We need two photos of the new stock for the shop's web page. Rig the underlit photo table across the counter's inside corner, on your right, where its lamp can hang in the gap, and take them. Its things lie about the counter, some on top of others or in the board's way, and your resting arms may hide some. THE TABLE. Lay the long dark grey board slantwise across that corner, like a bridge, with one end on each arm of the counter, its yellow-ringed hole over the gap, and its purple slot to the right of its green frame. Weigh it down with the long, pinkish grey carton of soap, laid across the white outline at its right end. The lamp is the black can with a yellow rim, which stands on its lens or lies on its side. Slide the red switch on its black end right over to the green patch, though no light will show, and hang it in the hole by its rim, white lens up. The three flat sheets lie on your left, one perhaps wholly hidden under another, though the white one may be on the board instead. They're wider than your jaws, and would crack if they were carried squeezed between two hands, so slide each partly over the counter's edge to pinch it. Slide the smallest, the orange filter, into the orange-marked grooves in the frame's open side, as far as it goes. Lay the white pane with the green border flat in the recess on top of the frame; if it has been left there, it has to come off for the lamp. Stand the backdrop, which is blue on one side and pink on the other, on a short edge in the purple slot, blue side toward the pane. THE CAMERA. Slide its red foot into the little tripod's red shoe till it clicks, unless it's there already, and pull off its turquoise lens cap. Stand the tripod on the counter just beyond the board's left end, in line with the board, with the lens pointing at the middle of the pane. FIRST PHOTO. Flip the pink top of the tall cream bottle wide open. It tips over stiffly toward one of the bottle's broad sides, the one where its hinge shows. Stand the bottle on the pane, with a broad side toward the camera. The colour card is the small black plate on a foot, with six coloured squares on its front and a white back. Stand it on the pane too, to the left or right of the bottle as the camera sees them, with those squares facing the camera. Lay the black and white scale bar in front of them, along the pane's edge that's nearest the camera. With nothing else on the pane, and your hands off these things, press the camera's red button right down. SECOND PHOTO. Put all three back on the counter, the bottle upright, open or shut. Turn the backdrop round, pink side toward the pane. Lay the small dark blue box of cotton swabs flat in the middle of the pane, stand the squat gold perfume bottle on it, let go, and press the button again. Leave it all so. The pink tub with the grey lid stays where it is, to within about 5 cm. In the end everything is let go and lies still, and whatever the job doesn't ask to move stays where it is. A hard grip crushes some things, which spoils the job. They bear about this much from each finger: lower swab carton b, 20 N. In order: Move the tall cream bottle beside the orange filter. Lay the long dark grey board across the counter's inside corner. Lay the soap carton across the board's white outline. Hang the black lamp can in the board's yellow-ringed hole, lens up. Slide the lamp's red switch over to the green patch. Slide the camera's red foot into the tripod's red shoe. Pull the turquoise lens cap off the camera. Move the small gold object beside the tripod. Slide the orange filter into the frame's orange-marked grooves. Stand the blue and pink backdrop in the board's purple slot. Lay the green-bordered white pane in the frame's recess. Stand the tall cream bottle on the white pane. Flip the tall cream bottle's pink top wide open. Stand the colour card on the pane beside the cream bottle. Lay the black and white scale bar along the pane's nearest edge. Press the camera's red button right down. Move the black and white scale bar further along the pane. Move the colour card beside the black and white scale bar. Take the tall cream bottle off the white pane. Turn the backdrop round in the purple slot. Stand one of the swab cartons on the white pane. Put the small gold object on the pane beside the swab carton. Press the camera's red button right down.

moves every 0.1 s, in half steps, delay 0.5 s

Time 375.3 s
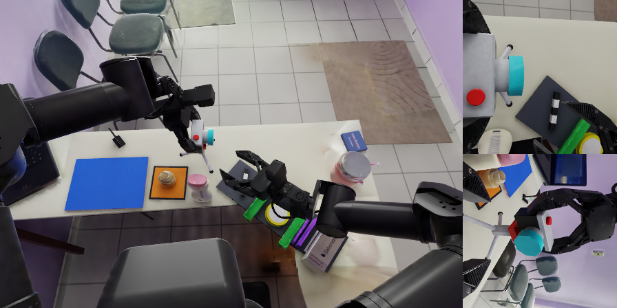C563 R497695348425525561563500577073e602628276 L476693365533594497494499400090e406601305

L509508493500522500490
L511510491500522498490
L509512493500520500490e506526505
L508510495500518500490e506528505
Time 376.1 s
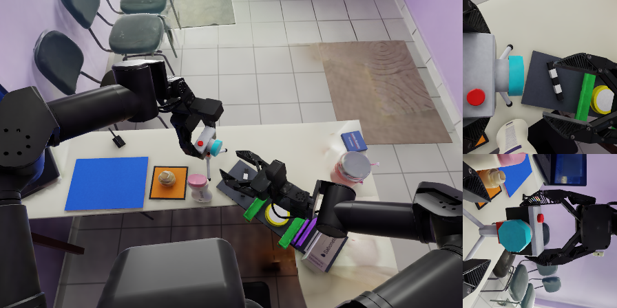C563 R497695348425525561563500577073e602628276 L481696360529595485453500412090e411605307

L506504501500506500490
L504504500500506500490
L504504500
L504504500500504498490
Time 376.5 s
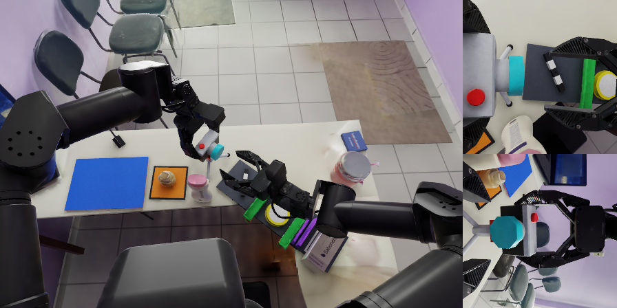C563 R497695348425525561563500577073e602628276 L483698359527595481443500418090e413610308

L504504500500506500490e498520502
Le496518500
L506500499
L498502504
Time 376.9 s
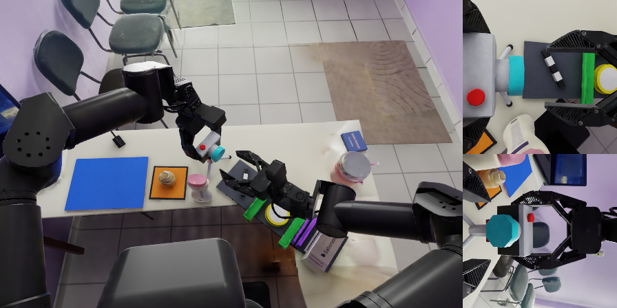C563 R497695348425525561563500577073e602628276 L483700358526595480439499421090e415612309

L498504504
L498504504
L498504504
L498504504
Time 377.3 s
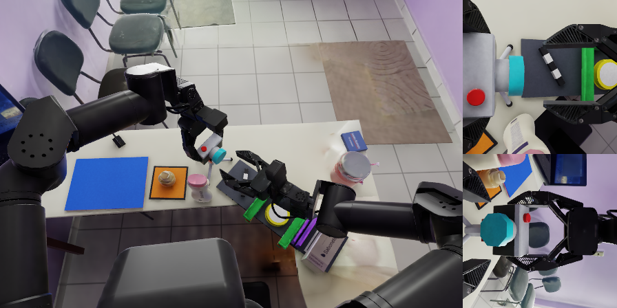C563 R497695348425525561563500577073e602628276 L484701358524595479436499423090e415614309

L500504502
Le494512501
Le494512499
hold
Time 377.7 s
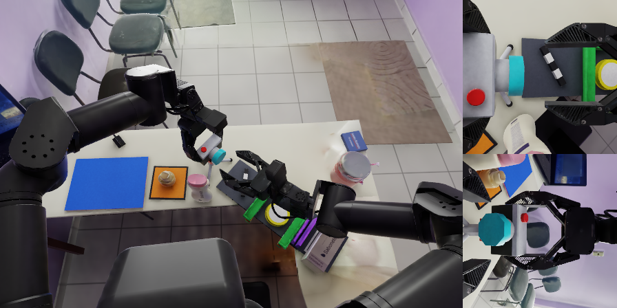C563 R497695348425525561563500577073e602628276 L484702358525595479436499423090e415615309

hold
hold
hold
hold
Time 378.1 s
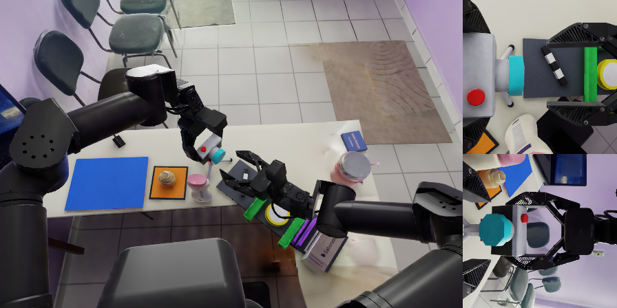C563 R497695348425525561563500577073e602628277 L484702358524595479436499423090e415616309

R479506516
R460512529
R466506521
R473506516
R474510522
R479504514500500502460
R492500505500500502460
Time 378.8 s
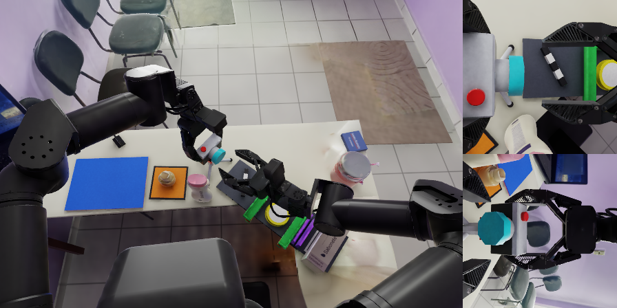C563 R495696350426526562564500577073e601629279 L484702358525595479436499423090e415617309

R498500502500500500460
R498498502500500500460
R498498502500500502460
R498500502500500502460
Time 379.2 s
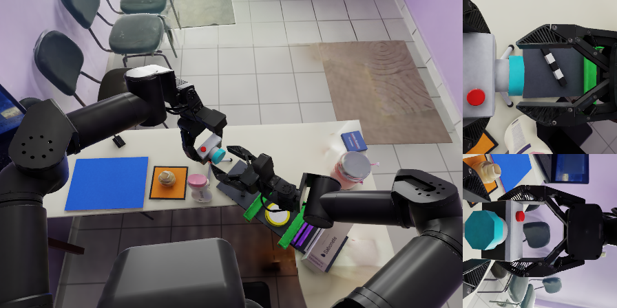C563 R489697354425525561564500577070e596630284 L484702358525595479436499423090e415617309

R504500496
R511498491
R517498487
R519502484
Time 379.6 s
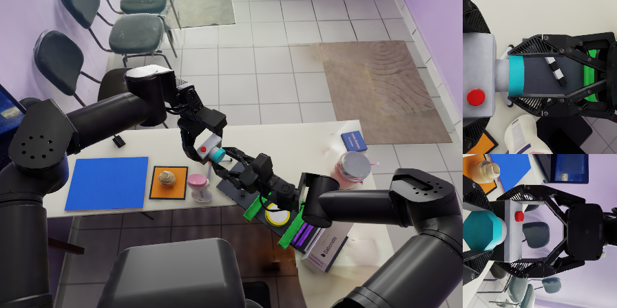C563 R489697354425525562564500577050e595631285 L484702358525595479436499423090e415617309

R513500489
R509500491
R509498491
R509498491
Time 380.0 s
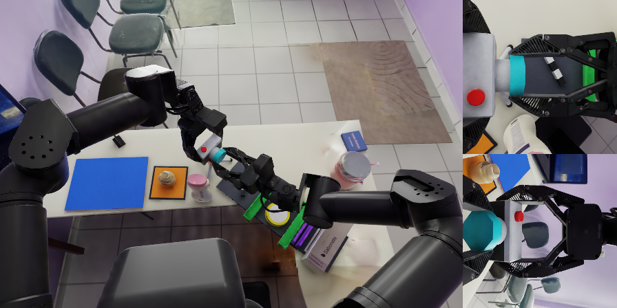C563 R490697353425525562564500577050e596631284 L484702358525594479436499423090e415617309

R509498491
R509498489
R509500491
R505498494
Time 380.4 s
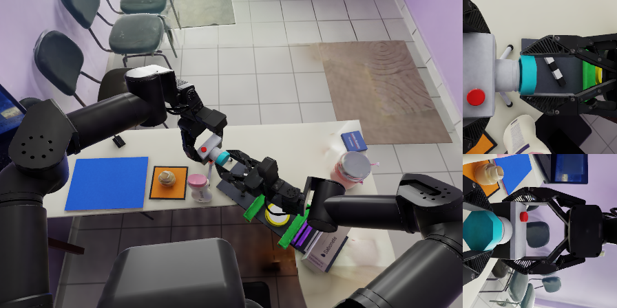C563 R492698351425525562564500577050e598630282 L484702358525594479436499423090e415617309

R502498496
hold
hold
hold
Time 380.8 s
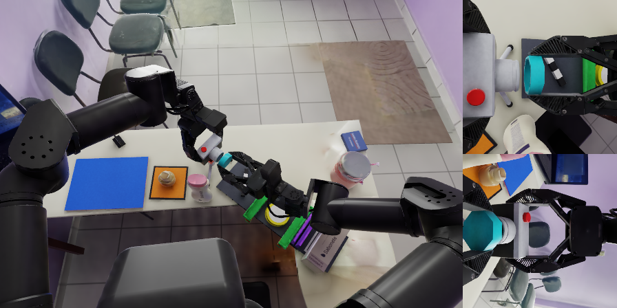C563 R494698350425525562564500577050e599630280 L484702358525594479436499423090e415617309

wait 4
L498502502500498498514
L498502502500498498513
L500502502500500500511
L498498500500500500506
hold
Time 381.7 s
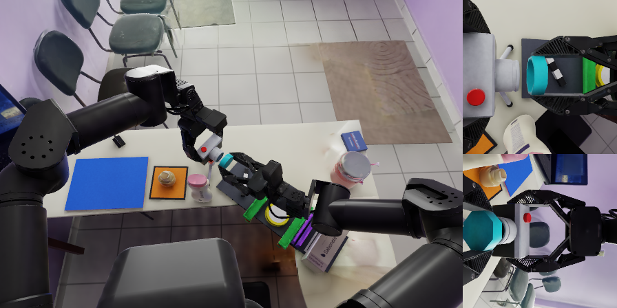C563 R495698349425525562564500577050e600630280 L484702358525594479436499423090e415617309

hold
hold
hold
L496488502
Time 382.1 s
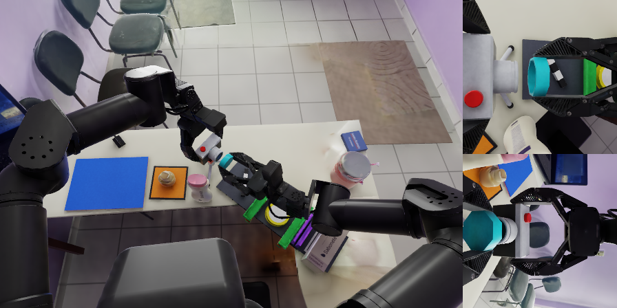C563 R495697349425525562564500577050e600630280 L484703358526594479436500423101e414617309

L494476504
L493470507
L493470507
L493470507
L495470506
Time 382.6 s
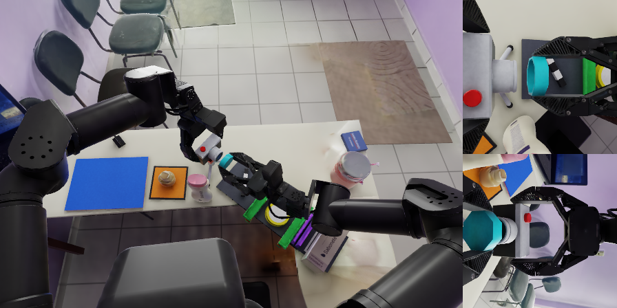C563 R495697349425525562564500577050e600630280 L484703358526594479436500423102e414617309

L495470506500502502500
L495474506
L501486506
L502494502
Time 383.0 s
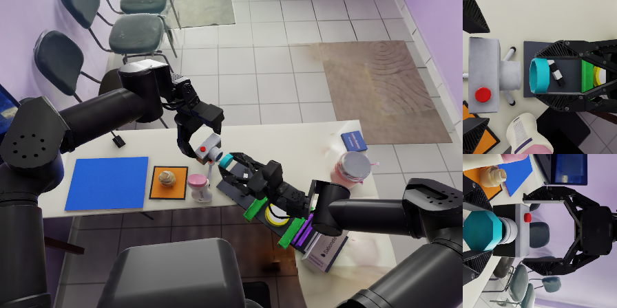C563 R495697349425525562564500577050e600630280 L482697359526594479437500423102e413615308

L502498498
hold
hold
hold
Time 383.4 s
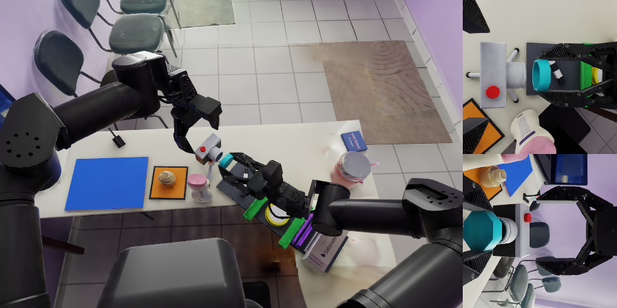C563 R495697349425525562564500577050e600630280 L481692360525595479436499423102e413613308

hold
R515510513493496487490
R532522525486492473490
R539514539485494469490
R537512539487492469490
R535512537487490469490
R540516541487492467490
R535514539487492467490
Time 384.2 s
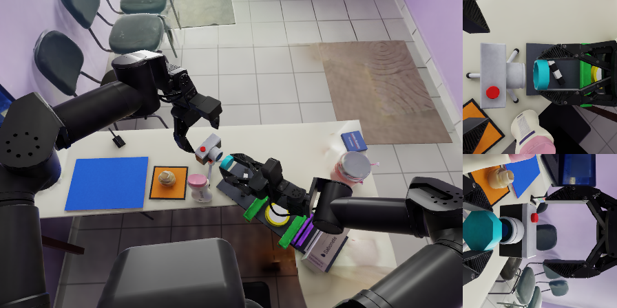C563 R497701350426533558561500579050e600627279 L481692360525595479436499423102e413612308

R535516539487492469490
R535516539485490469490
R537518539485490467490
R538516541487490467490
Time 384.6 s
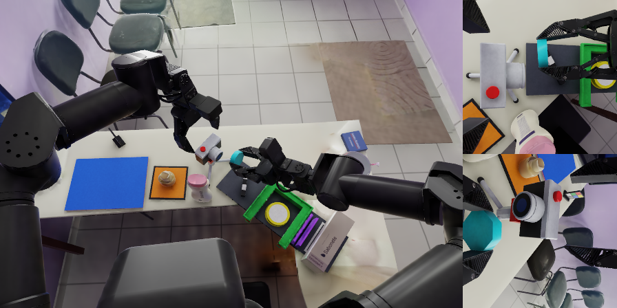C563 R505706356432556548556496583050e600618281 L481692360525595479436499423102e413612308

R537518539485492467490
R539522539485492467490
R537522539485490469490
R539524537485492467490
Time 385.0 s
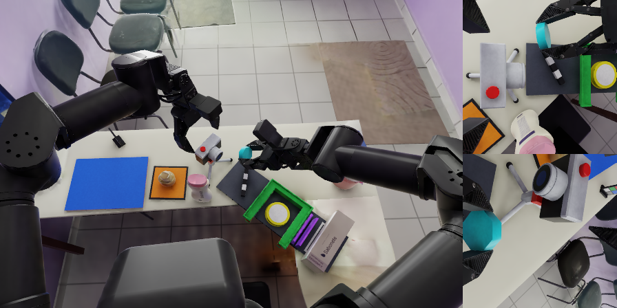C563 R512711362444575535549495587050e593610288 L481692360525595479436499423102e413612308

R539526537485492467490
R537526535485490467490
R539526535485492467490
R535526529485492469490
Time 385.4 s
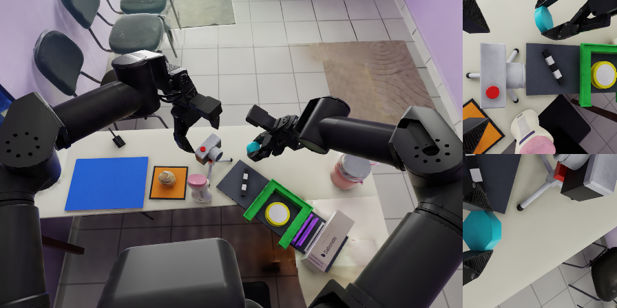C563 R520715369461589522541495591050e581605298 L481692360525595479436499423102e413612308

R530526526488494475490
R522522518492496481490
R513524511497498488490
R504524504
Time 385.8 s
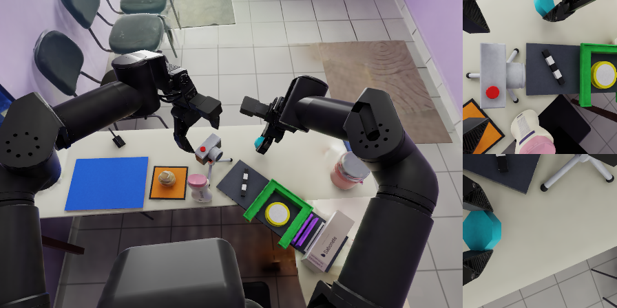C563 R528720375482598509533498594050e565605306 L481692360525595479436499423102e413612308

R502522500
R500518502
R498514502498498498490
R498510502
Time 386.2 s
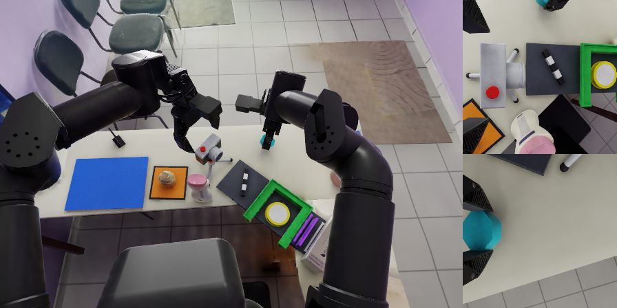C563 R534724380497600501529500596050e552611311 L481692360525595479436499423102e413612308

R498512502e506520499
R500512500e510520499
R492514497
R494510499
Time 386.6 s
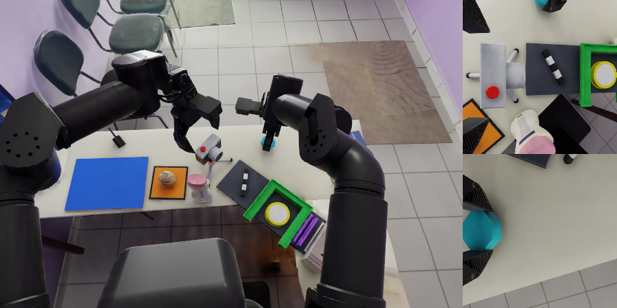C563 R534727380499600500529500596050e550615311 L481692360525595479436499423102e413612308

R498508496
R496508494
R496508494
R498508496
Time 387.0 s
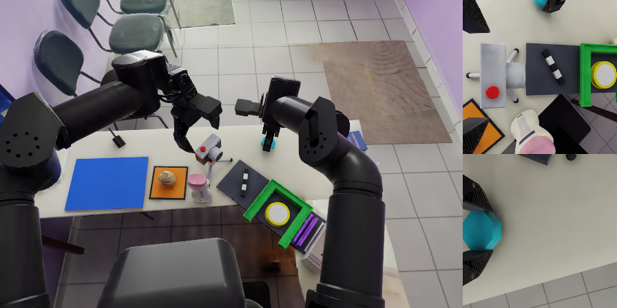C563 R535729381500600500528500596050e550618311 L481692360525595479436499423102e413612308

R498508496
R496508494
R496508494
R497508494
R497508494
R496508494
R496508496
R496508496
R497508494500500500523
R497508494500500500523
R497506494500500500520
R500500500500502500510
hold
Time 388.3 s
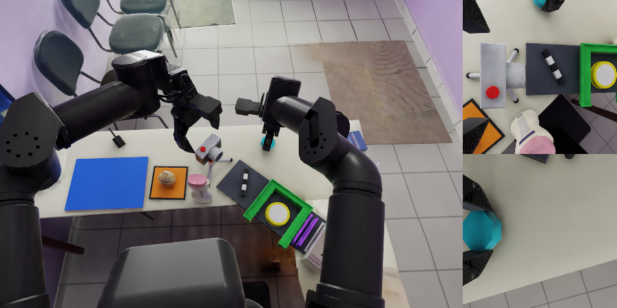C563 R535729381499600500529500596050e550618311 L481692360525595479436499423102e413612308

hold
hold
hold
R496460498
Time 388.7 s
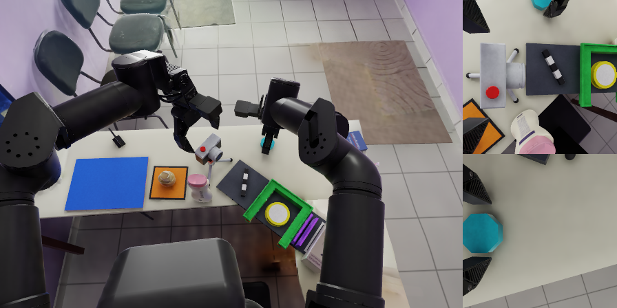C563 R534730380500600500528500596070e550619311 L481692360525595479436499423102e413612308

R496420496
R498434504
R501472506
hold
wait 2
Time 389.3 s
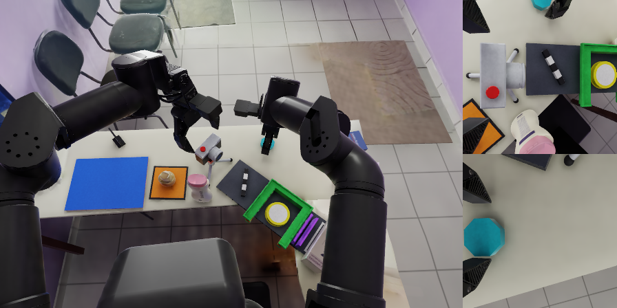C563 R534726379500600499529501596071e551616311 L481692360525595479436499423102e413612308

L494500503500498498500e492498499
L475502508502490496500e471488494
L443504517505480494500e443476485
L411504520505468494500e417464473
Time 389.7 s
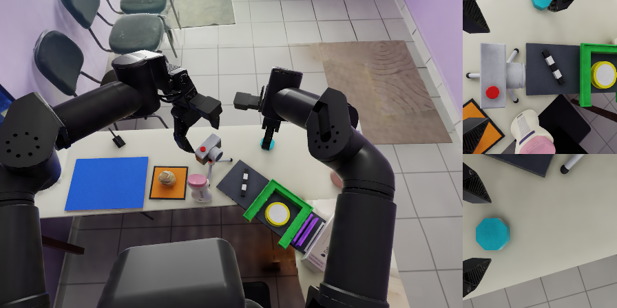C563 R533720380499600500529500596071e552611311 L481692360525595479436499423102e412612308

L387504516505458492500e398458458
L372506505505452488500e385458442
L365510489503444484500e377462426
L367516473500438480500e378470410
L382520454498438478500e385482399
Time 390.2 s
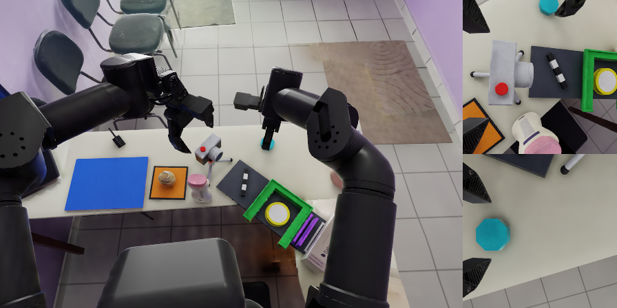C563 R534720380499600500529500596071e552611311 L476693362531594483444504418102e405609306

L404522438494438476500e397496394
L432522430492442477500e413508397
L458520429492450477500e430518406
L480516433492458479500e445522418
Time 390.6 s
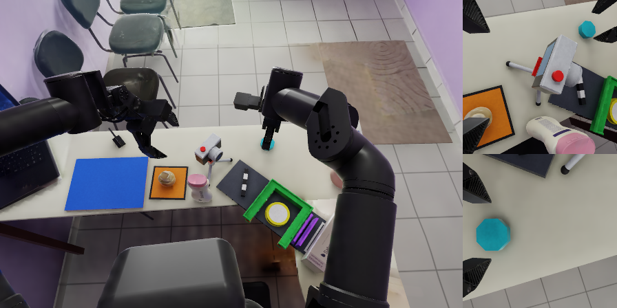C563 R534720380499600500529500596071e552611311 L453695361545589500478511403102e384602294

L491512447493470485500e463522437
L499504468495484490500e479516462
L499500490498492496500e491508485
hold
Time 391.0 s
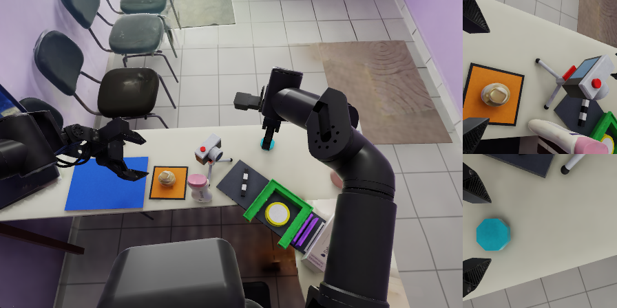C563 R534720380499600500529500596071e552611311 L436700349555581518522507403102e365601275

hold
hold
hold
hold
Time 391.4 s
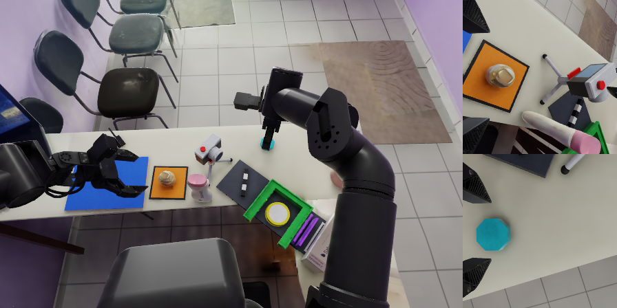C563 R534720380499600500529500596071e552611311 L435703340559577525540500408102e358605264

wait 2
L502512500500500500473
L504524502500500500473
L504532500500502500478
L504534498500502500490
L504536498
L504536498
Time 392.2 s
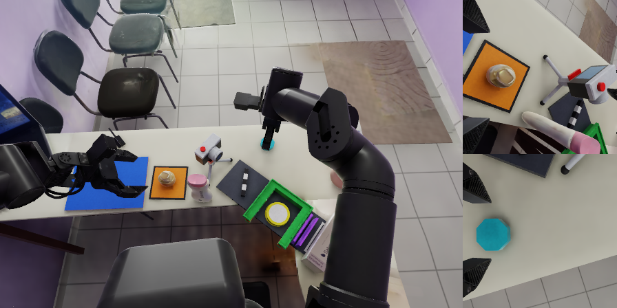C563 R534720380499600500529500596071e552611311 L434703340558577526541499409101e357605264

L502526498
L508524499
L514524505
L518528504
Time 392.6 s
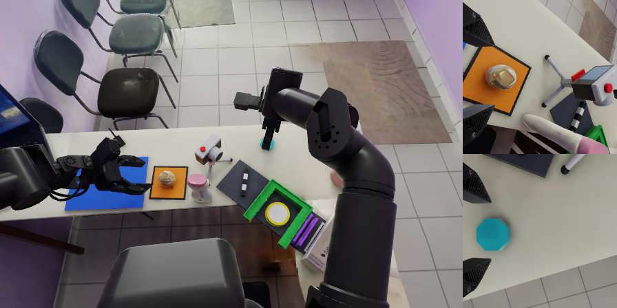C563 R534720380499600500529500596071e552611311 L435708341559576527541500409076e358607267

L518528504
L518528502
L516524501
L516524503
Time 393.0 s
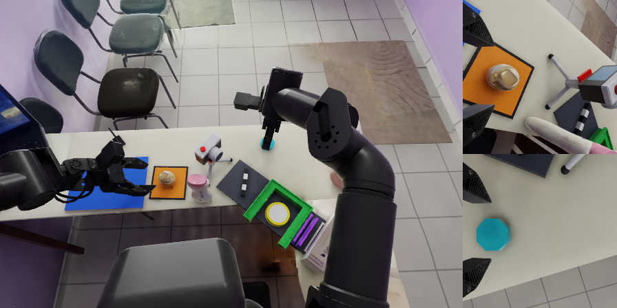C563 R534720380499600500529500596071e552611311 L436713341559576527541500409076e360608270

L516526505
L518528504
L516526503
L512516499
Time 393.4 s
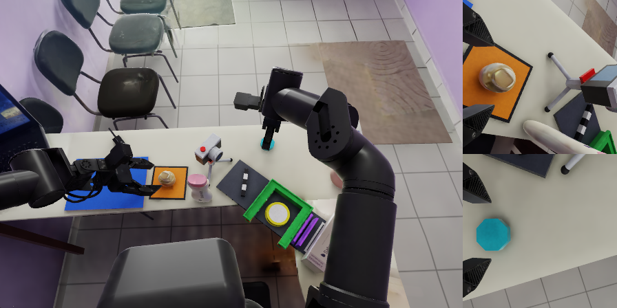C563 R534720380499600500529500596071e552611311 L440717343559576527541500409076e363610275

L510514499
L512516503
L512518503
L512518501
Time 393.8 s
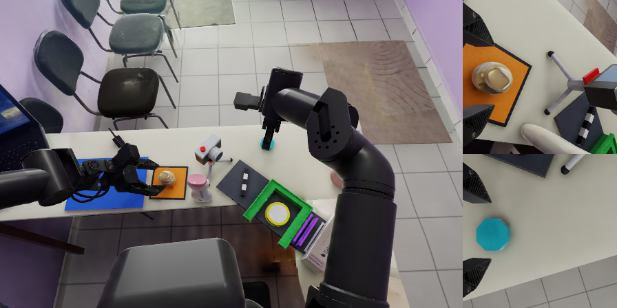C563 R534720380499600500529500596071e552611311 L443721345559577527541500409076e366612280

L512516501
L508512499
L504506500500500500460
L502504500500500500460
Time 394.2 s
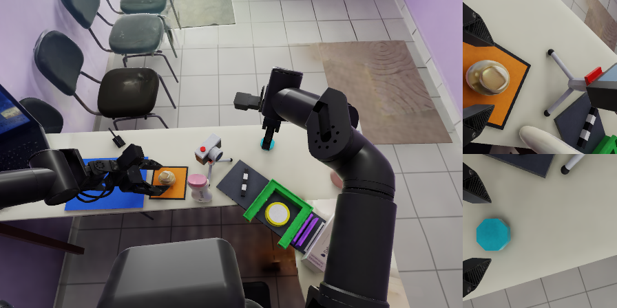C563 R534720380499600500529500596071e552611311 L445724345559577526541500409076e367613282

L504502498498500500460
L502502498498500500460
L502502500500502500460
L500502500500502500460
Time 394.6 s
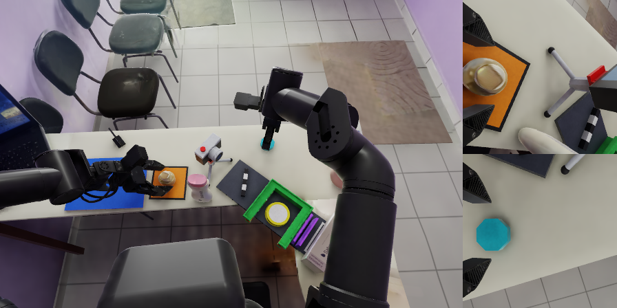C563 R534720380499600500529500596071e552611311 L446726346559577526541500409073e369615284

L500502498500500500460
L500490498
L500476498
L500466502
